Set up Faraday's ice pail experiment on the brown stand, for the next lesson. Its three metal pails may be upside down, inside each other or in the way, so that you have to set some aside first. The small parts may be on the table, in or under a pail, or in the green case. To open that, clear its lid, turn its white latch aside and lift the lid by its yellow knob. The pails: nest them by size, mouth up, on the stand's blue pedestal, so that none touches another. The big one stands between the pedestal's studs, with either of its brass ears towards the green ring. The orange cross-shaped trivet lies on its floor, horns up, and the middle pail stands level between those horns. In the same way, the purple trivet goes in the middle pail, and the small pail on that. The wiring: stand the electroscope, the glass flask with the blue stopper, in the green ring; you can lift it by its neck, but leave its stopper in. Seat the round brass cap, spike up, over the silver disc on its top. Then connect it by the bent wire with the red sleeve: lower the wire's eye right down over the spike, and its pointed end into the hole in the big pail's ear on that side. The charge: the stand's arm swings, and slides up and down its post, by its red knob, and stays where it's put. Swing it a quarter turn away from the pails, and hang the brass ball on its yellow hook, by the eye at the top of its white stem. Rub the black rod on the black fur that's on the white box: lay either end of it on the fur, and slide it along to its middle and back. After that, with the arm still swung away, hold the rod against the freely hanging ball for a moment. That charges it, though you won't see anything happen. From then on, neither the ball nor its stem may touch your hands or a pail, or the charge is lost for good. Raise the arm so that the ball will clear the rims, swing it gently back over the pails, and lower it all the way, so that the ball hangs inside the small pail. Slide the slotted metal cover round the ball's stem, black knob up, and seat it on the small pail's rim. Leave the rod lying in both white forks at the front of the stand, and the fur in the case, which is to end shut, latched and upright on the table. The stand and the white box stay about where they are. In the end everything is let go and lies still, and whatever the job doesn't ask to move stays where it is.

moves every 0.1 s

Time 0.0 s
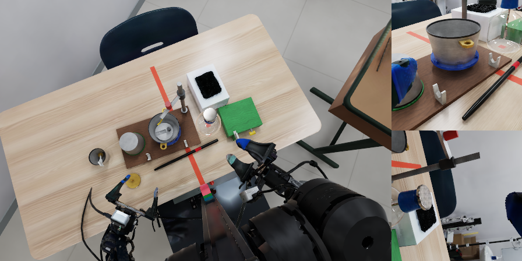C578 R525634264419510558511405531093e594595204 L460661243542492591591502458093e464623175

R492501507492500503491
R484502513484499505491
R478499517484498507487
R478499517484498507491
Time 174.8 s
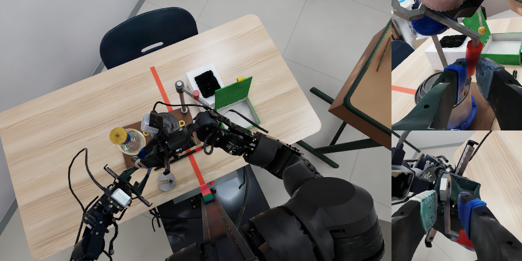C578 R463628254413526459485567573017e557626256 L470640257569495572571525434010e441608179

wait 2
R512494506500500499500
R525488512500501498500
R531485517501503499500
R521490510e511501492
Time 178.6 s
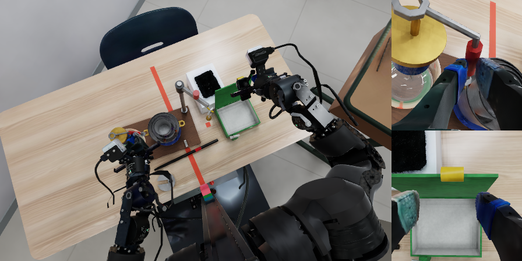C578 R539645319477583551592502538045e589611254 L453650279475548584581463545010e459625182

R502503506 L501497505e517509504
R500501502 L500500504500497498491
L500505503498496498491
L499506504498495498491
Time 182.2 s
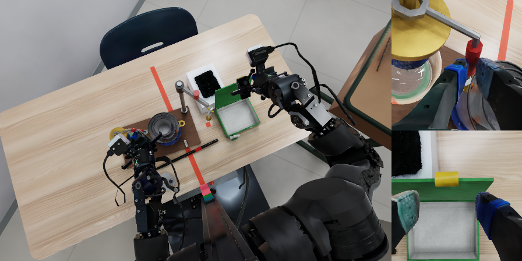C578 R540645320478583552593501538045e588611255 L453657282468553578573462556009e476631188

L500505500
L500506500
L500507500
L500504500
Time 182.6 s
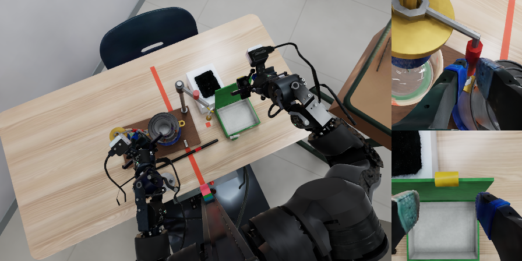C578 R540645320478583552593501538045e588611255 L453659282467553578574462556009e477631188

L500502500
L500502499
L500502499
L500502499
L500502499
L500502499
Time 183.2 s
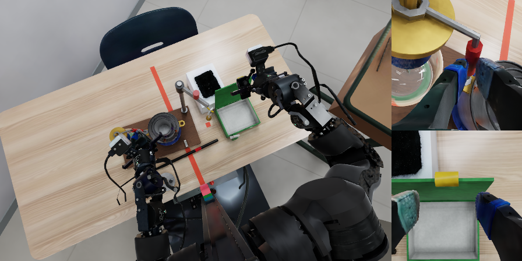C578 R540645320478583552593501538045e588611255 L453659282467552579573462556009e477631188

hold
hold
R496510507500499500500 L501501500500500500523
R492521514500498500500 L501501500500500500523
R493522513 L501500500500500500516
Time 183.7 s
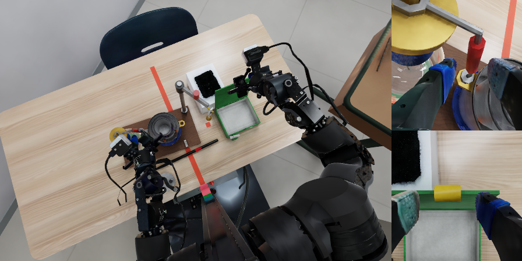C578 R538650323477583552592501539045e585613256 L453660282467553578573462557030e477631188

R496517510 L500498501
R499508506 L500498501
R500503501 L500498501
R500500501500500500460 L506492488
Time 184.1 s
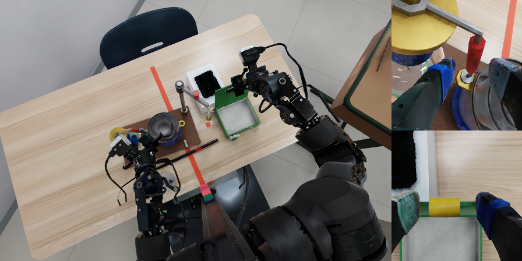C578 R537653325478583551592501538045e583615257 L453660282467553578573462557031e477631188

R500499501500500500460 L511487476
R499499500500500500470 L511490476499501500500
R500500500500500500479 L502494472496508504500
R500500500500500500479 L494492468495514509500
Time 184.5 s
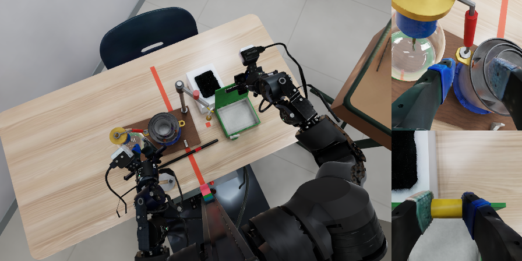C578 R537653325477583551592501539022e583615257 L456655272472553580577463552031e477627178

R500500500500500500479 L491495476496510508500e489486475
L490497477495511507500e488484478
L488495475495514509500
L483494470494516512500
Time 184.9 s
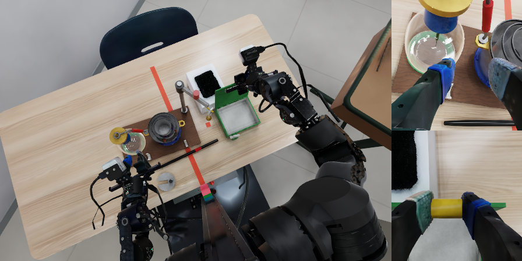C578 R537653325477583551592501539022e583614257 L452652263480555581589475539031e470620168

L484495469493518511500
R505498488 L484495469493518511500
R511496475 L484495469493517512500
R513499469 L486496470493517511500
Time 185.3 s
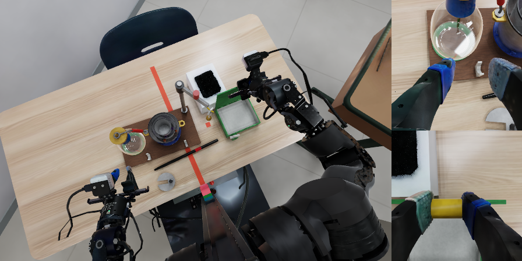C578 R539653319477583552592501538022e587613253 L446649252492559581598490517031e462607159

R513502469 L486496470493518511500
R513505469 L491499480495511507500
R513508469 L496503490496503502500
R513512470 L502502498
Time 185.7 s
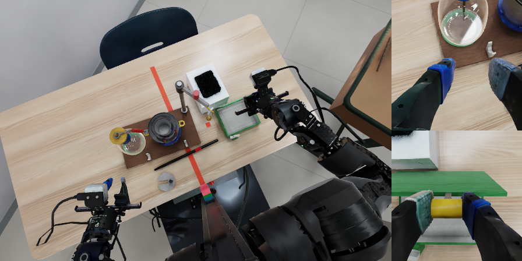C578 R544655307477582552592501539022e594609243 L444648246497562579600498505031e458599156

R513515471
R512519472
R511521474
R511524476
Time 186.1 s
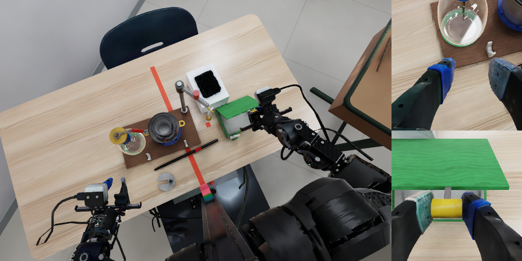C578 R549661297477582552592501539022e597606234 L444648246497562579600498505031e458599156

R511526477
R510529481
R509531482
R507530487
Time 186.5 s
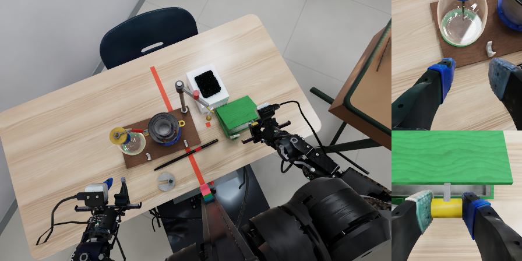C578 R551671290477582552592501539022e597607228 L444648246497562578600498505031e458599156

R505526491
R504519494
R503516496
R503516497
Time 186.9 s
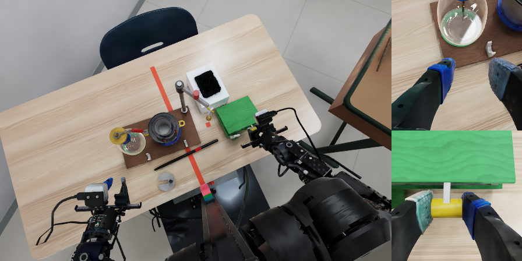C578 R553680288477582552592501539022e594610227 L444648246497562578600498505031e458599156

R503514498
R502509498
R502508499
R502508499
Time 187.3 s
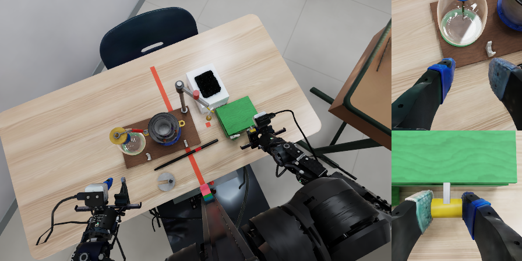C578 R553684287477582552592501539022e593612226 L444648246497562578600498505031e458599156

R502509499
R502509499
R502509499
R502506499
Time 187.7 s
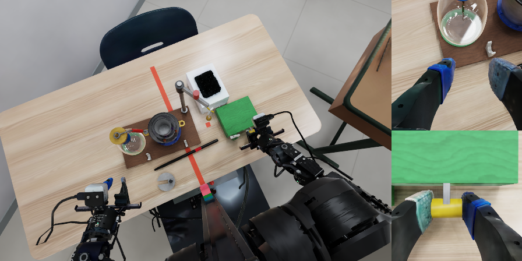C578 R553686287477582552592501539022e592613227 L444648246497562578600498505031e458599156

R502503499
R502501500
R502501500
hold
R501501500500500499518
R501501500500500499518
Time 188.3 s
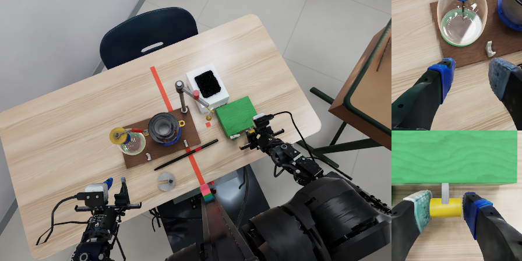C578 R553687287478583552592500538031e592613227 L444648246497562578600498505031e458599156

R501500500499500500514
R498499500
R498499500
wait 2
R500487488500495498500
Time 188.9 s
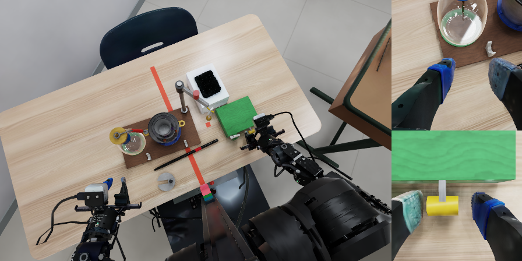C578 R554687287478583551592500538039e592613227 L444648246497562578600498505031e458599156

R500474476499491496500
R495481473498487493483
R488491478498484491483
R485497480498482491491
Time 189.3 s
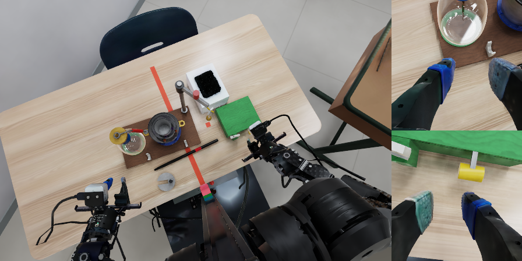C578 R551680277478587545582492557022e597606227 L444648246497562578600498505031e458599156

R485498481497482491500
R484497485498483491500
R483497488498483492500
R483498489498483492500
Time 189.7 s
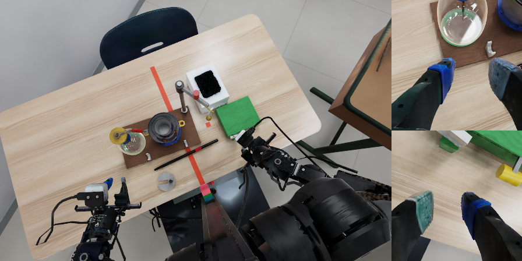C578 R546680271480591536564484575022e597606232 L444648246497562578600498505031e458599156

R482498490498482492500
R481498490498482492500
R481498492498483491500
R480499493498483492500
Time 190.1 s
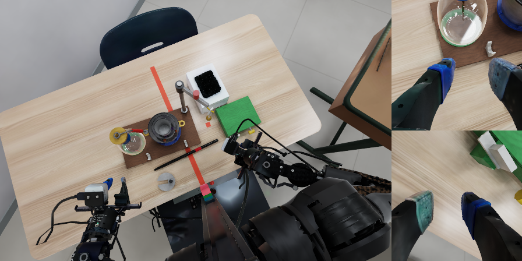C578 R539680267485595528539480590022e594611237 L444648246497562578600498505031e458599156

R479499494498483492500
R480499494498483492500
R479499494498483492500
R481500495498483491500
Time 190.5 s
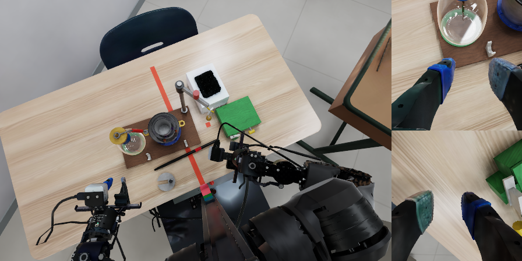C578 R531679264491597521513480597022e587617241 L444648246497562578600498505031e458599156

R480500495498483491500
R481500495498483491500
R480500495498483492500
R481501496498483491500
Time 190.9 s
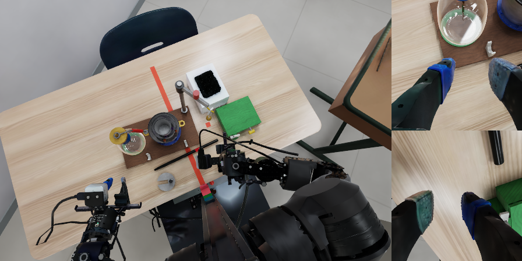C578 R524679262500599517486483597022e577623245 L444648246497562578600498505031e458599156

R480501497497483491500
R479500501497483491500
R479500505498484492500
R486501504499490495500
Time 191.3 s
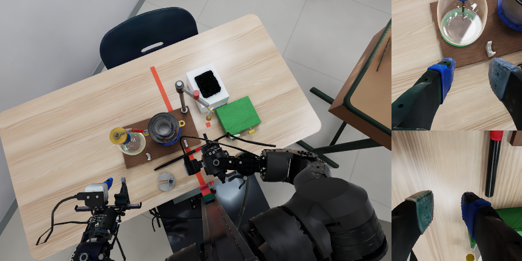C578 R516679262507599514462490592022e567626252 L444648246497562578600498505031e458599156

R494503510501496497500e490493523
R496504511e493494516
R496504512
R497504510
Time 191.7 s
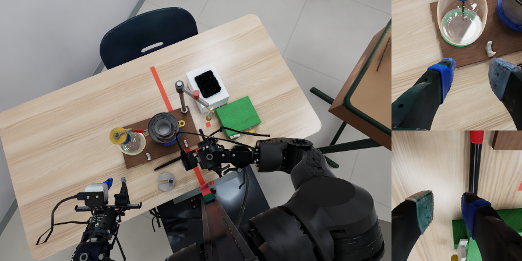C578 R514680267509598515460490591022e564624258 L444648246497562578600498505031e458599156

R497504506500499500500
R496503505
R496503505e495496509
R497503506e495495510
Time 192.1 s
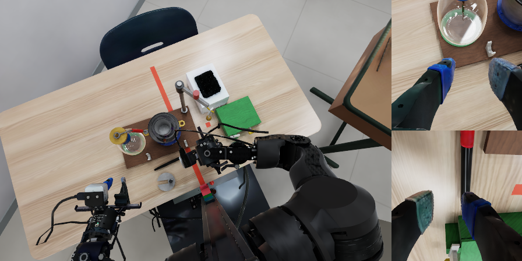C578 R513681269509599515459490590022e563623260 L444648246497562578600498505031e458599156

R498502506
R500502502
hold
hold
